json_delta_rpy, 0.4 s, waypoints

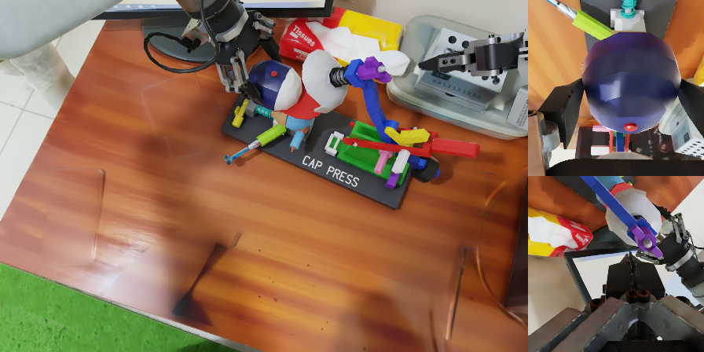R 593 -79 317, 8 68 -73, -64 60 48, 0. L 599 116 149, -5 -50 -87, 100 -9 -1, 71. Camera 240 4 842, 29 10 -95, 32 -95 0

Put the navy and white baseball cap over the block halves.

{"right": {"position": {"x": 0.0, "y": 0.0, "z": -0.1}}, "left": {"position": {"x": 1.7, "y": -12.2, "z": -6.0}, "rotation": {"roll": -0.1, "pitch": -0.3, "yaw": -1.1}, "grip": 0.33}}
